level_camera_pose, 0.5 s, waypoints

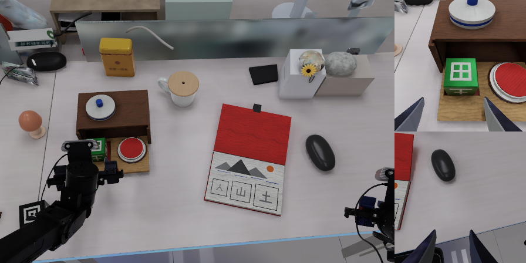R 431 695 233, 10 77 64, 99 0 -15, 39. L -215 793 358, -10 56 82, 99 0 13, 72. Camera 865, 6 86 50, 100 -7 0
R608674308510577564599500485039 L446698339490556582599500513072

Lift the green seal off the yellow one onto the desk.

R608674308510577564599500485040 L448698342490550586599500512070
